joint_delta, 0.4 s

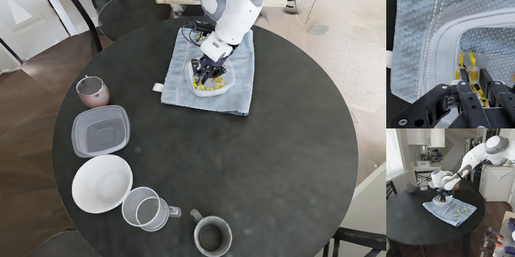R joints 144 -56 -139 -92 -68 122 29, 686 -97 27, 5 -37 -93, -14 92 -37, 21. Camera 1220 -106 676, -45 -1 -89, -4 100 0

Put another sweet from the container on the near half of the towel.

R502497497500498503503498
